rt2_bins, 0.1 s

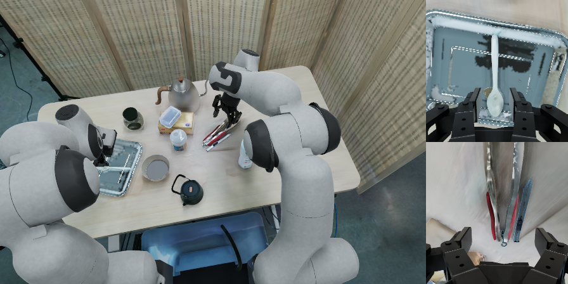R 608 -88 94, -27 32 -91, -77 -63 1, 70. L 445 388 108, 0 0 -100, -100 9 0, 32. Camera -41 -26 1096, 48 -2 -88, -6 -100 -1

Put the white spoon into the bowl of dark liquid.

0 128 128 128 128 128 128 45 128 128 119 128 128 128 160
